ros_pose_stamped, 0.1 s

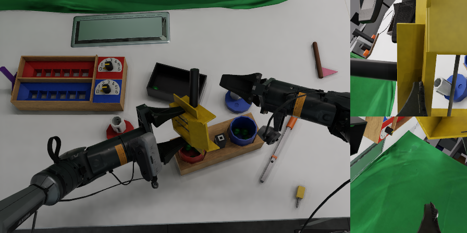R 309 -86 257, 46 86 -23, -32 40 86, 55. L 246 17 201, 41 -89 -19, -61 -11 -79, 65. Camera -13 15 858, 39 2 -92, -4 -100 -4
right_pose: {position: {x: 0.3088, y: -0.0856, z: 0.2569}, orientation: {x: 0.003, y: 0.783, z: 0.548, w: 0.293}}
right_gripper: {position: 0.0547}
left_pose: {position: {x: 0.2456, y: 0.0173, z: 0.2009}, orientation: {x: 0.393, y: -0.663, z: 0.634, w: 0.067}}
left_gripper: {position: 0.0649}

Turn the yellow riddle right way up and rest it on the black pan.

right_pose: {position: {x: 0.2961, y: -0.0723, z: 0.2724}, orientation: {x: -0.169, y: 0.773, z: 0.529, w: 0.307}}
right_gripper: {position: 0.0556}
left_pose: {position: {x: 0.2490, y: 0.0167, z: 0.2111}, orientation: {x: 0.391, y: -0.653, z: 0.645, w: 0.067}}
left_gripper: {position: 0.0520}
